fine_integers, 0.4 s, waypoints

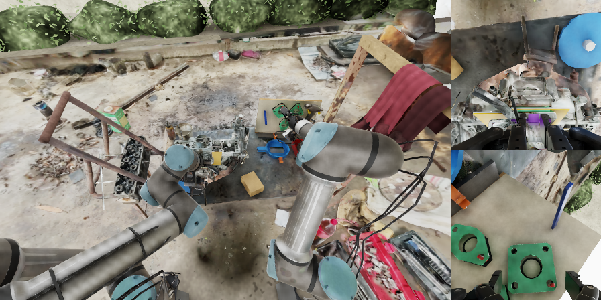R 756 -354 220, 93 15 -32, 16 64 75, 79. L 456 116 227, 51 -7 -86, 11 99 -1, 20. Camera -43 26 924, 63 -4 -77, -8 -100 -2
75557,-35389,22009,7318,18273,7192,7873,45642,11569,22736,1435,25945,-609,2047

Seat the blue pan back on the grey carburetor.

75547,-35367,22021,7320,18274,7193,7842,41280,12220,24320,1448,26002,-560,2012
